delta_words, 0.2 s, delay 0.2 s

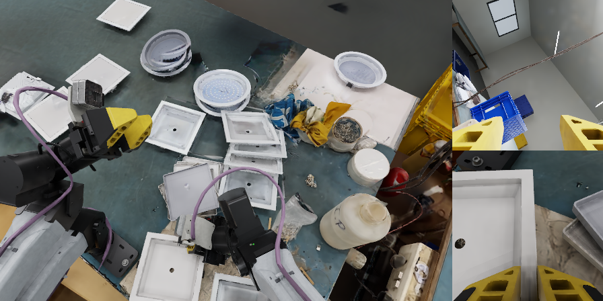R -80 653 94, -76 65 8, 13 3 99, 12. L -142 359 238, 88 -35 30, -22 -89 -39, 43. Camera 689, 0 89 45, 100 0 0

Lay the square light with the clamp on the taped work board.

R right 0 open 15 L right 0 tipaway 0 open 1
